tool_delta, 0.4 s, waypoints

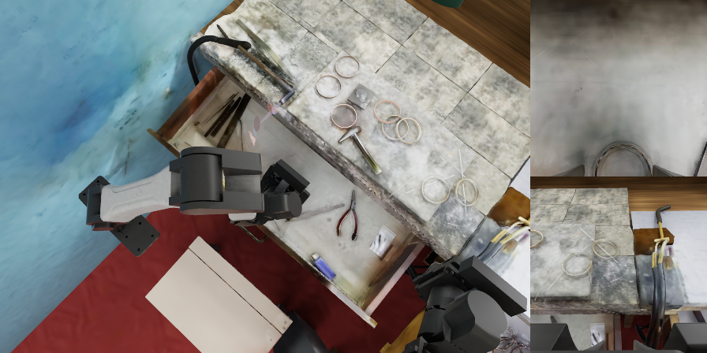R 333 685 -21, 55 57 61, 74 1 -67, 31. L 45 945 189, 47 70 54, 75 1 -66, 74. Camera 755, -1 97 24, 100 1 0

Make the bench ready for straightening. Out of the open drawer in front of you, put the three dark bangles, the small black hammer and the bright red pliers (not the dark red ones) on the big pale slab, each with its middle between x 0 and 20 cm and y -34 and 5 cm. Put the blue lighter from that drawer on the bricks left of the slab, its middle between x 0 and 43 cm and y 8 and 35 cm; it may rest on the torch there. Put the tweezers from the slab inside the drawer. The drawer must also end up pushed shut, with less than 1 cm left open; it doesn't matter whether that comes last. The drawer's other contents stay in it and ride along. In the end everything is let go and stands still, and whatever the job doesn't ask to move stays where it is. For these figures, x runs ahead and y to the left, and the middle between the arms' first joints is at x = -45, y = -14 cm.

R500500500500500500499 L497504499498498502499
